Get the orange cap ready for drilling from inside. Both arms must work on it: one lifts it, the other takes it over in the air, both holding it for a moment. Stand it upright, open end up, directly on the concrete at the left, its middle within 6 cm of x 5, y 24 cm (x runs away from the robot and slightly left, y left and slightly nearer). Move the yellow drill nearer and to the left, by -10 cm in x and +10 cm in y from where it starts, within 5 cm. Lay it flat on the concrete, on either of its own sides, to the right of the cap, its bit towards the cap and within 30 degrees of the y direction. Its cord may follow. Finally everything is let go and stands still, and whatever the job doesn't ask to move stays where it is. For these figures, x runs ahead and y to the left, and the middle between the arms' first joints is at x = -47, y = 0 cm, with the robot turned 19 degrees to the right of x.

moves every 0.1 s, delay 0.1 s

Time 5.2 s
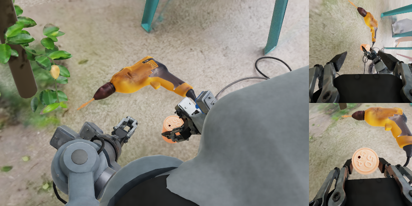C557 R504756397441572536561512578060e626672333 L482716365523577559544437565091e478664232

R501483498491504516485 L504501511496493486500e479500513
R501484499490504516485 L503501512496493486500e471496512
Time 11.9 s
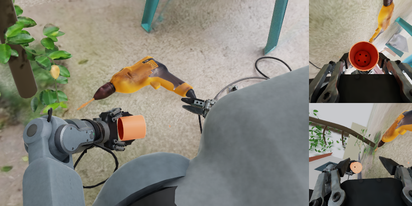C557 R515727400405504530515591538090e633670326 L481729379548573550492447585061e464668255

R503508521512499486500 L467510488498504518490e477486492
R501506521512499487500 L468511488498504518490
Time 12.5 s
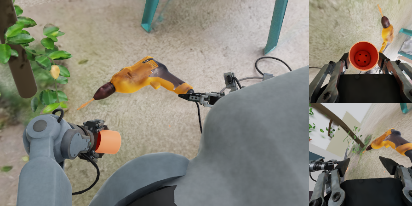C557 R515733412408525532539571559090e636667334 L461736372519588544519453586061e456663251

R499507520512499487500 L470511488498503518490
R499507519512499487500 L470512488498503518490
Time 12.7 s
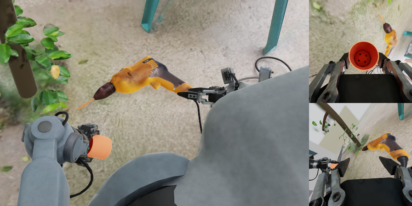C557 R515735416411531534546561564090e636667336 L455739369508590542527457587061e455662249

R499507519511499487500 L471512487498504517490e491492494
R500507520511499487500 L470512487498504517490
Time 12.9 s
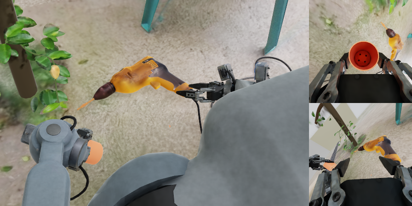C557 R516737420414537536551551569090e636666339 L449741367497591541534462586061e453660248

R499507519511498487500 L470512487498504518490
R499509519511498487500 L471513487498504518490
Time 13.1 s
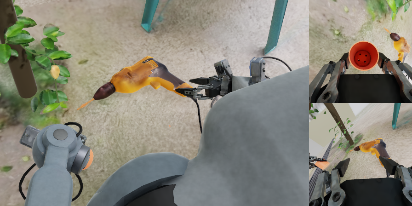C557 R516739424418542539555540573090e635665341 L442743365486591540541468586061e452659247

R499510519512498487500 L470514485497504517490
R500511518512499486500 L469514485497504517490
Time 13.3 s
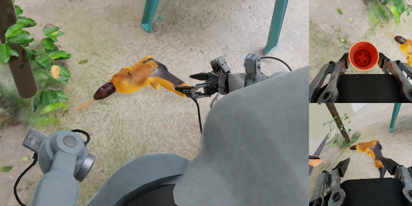C557 R515740428421546542557528577090e634665344 L436746362476589539547475585061e451658246

R500513516511499486500 L468515486498503518490
R499513515510499487500 L470517485498503518490
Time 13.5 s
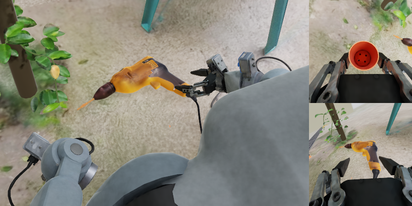C557 R516743431426550545559516579090e633665346 L429748360465585539552483584061e450657246

R499514513510499488500 L474523486497503515490
R500514509508499490500 L479524488497503512490
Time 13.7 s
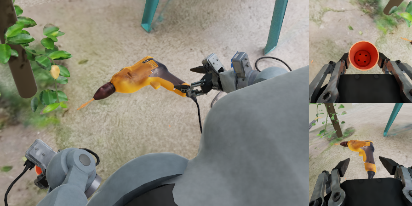C557 R515745434430552549560504580090e631665347 L423752357456581539555490583061e450657246

R499513506506499492500 L483521491498502509490
R500509504504499494500 L490514495499501505490e508506502
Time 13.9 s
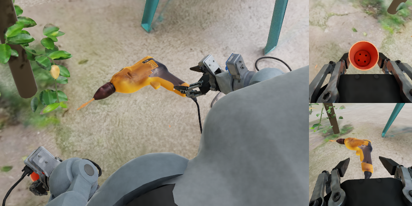C557 R515748435433554551559497580090e629665349 L420756355451578539557495582061e451658246

R500507501503499496500 L495513498e509507503
R500507500502500496500 L497514499500500501490
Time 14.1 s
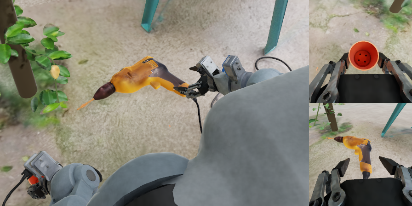C557 R515749436435555552559494581090e628666349 L419758355450578539558496582061e452659247

R499507500502500497500 L497514498
R499505500502499497500 L498511500500500501490
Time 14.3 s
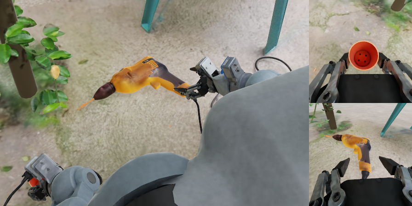C557 R515750435436555553559491580090e628666349 L418761354449577538558497582061e453660247

R500505500502500498500 L499509501
R500504500501500498500 L499509500500500501490
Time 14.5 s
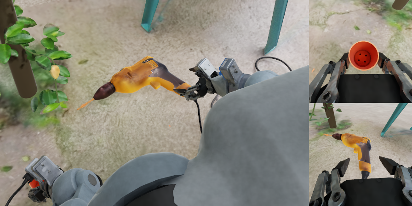C557 R515751436437556554559489580090e627666349 L418763355449577539558497582061e454660248

R499504499501499498500 L499508500
R500504500501499497500 L499508501
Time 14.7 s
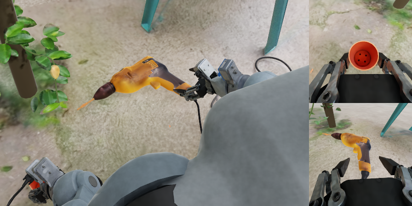C557 R515752436437556554558488580090e627666349 L418764354449577538558498581061e454661249

R500504500 L499506501
R499502500 L499504501
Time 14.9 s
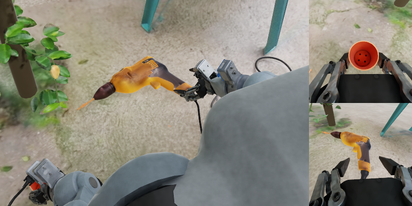C557 R515752436438556554558487580090e627666349 L417765354449577538558498582061e455661249

R500502500 L500502501
L501500502
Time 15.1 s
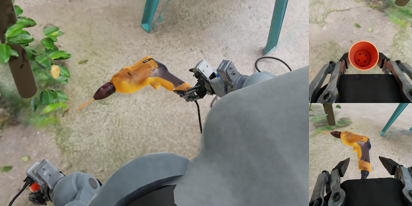C557 R515752436438557554558486580090e627666350 L417766354449577538558498582061e455661249

L501500502
L501500502
L501500502
L501500502
L501500502
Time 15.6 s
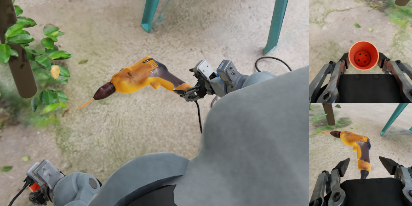C557 R515753436438557554558486580090e627666350 L417766354449577538558498582061e455662249

hold
hold
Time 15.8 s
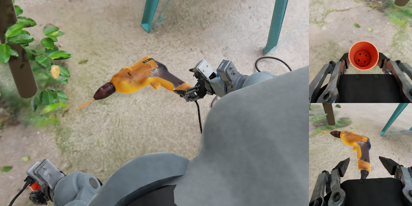C557 R515753436438557554558486581090e626666350 L418766354449577538558498582061e455662249

hold
R494508505501500500494 L500502500
R488516510501500500494 L500504500
R484524514500500500495 L500504500
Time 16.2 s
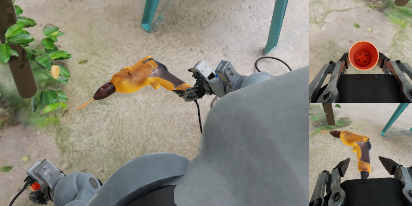C557 R512755437437556554557486581086e622667351 L418767355449577539558498581061e455662250

R485528517 L500503500
R489525516 L499502500
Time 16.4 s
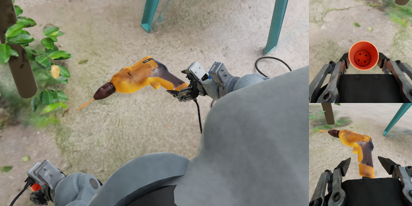C557 R508760440437555554557486581084e614668353 L418767355449577539558498582061e455662250

R492522513 L500502500
R493520513 L500502500
